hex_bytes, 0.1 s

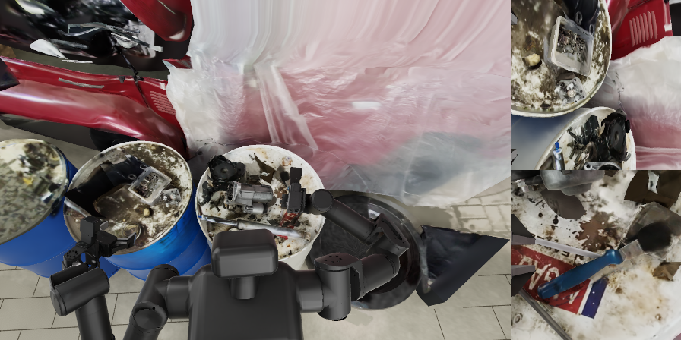R 134 1104 515, 0 96 28, 99 4 -12, 21. L -468 945 361, 28 57 78, 94 3 -35, 107. Camera 1176, -1 85 53, 100 1 0

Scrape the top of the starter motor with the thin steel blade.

80B7DC8207E8771879CCE800800800800800800000
